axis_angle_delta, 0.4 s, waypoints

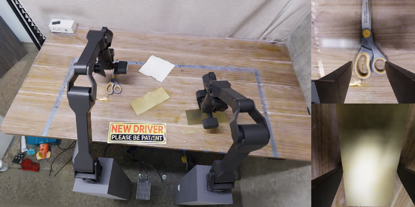R 302 -215 12, 1 0 -100, -99 -17 -1, 77. L 453 251 75, 1 0 -100, 1 -100 0, 47. Camera -103 3 838, 48 1 -88, 7 -100 2

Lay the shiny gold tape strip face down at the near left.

right position: -0.2 0.0 0.8; rotation: -0.27 0.89 -0.37 0.4; gripper: 7.2
left position: 0.5 -2.2 1.3; rotation: -0.28 -0.71 0.65 7.5; gripper: 8.6
